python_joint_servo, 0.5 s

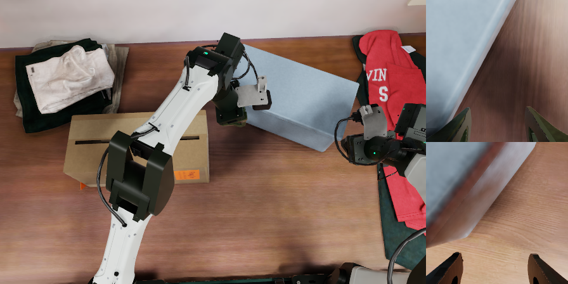R joints -23 89 50 -25 -17 -28, 340 -334 90, 50 12 -86, 17 -99 -4, 44. L joints -30 138 127 -68 21 57, 419 -49 106, -3 -39 -92, -100 -4 4, 43. Camera 71 20 798, 38 1 -93, -4 -100 -2
right.servo_j([-0.397, 1.549, 0.872, -0.436, -0.300, -0.481])
right.gripper.move(0.044)
left.servo_j([-0.520, 2.416, 2.214, -1.194, 0.362, 0.988])
left.gripper.move(0.043)

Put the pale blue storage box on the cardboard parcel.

right.servo_j([-0.571, 1.878, 1.265, -0.813, -0.614, -1.285])
right.gripper.move(0.086)
left.servo_j([-0.338, 2.340, 2.233, -1.174, 0.550, 0.419])
left.gripper.move(0.065)
